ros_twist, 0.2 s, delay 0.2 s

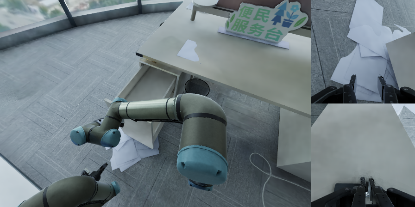R 495 -184 606, 7 -71 -70, 99 10 -1, 9. L 511 120 235, 21 -57 -79, -19 -82 54, 40. Camera 114 -1 1365, 30 -43 -85, -83 -56 0

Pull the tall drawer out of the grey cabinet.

right_twist: {linear: {x: -0.002, y: 0.011, z: 0.000}, angular: {x: 0.00, y: 0.00, z: 0.00}}
right_gripper: {position: 0.000}
left_twist: {linear: {x: 0.000, y: 0.000, z: 0.000}, angular: {x: 0.00, y: 0.00, z: 0.00}}
left_gripper: {position: 0.040}
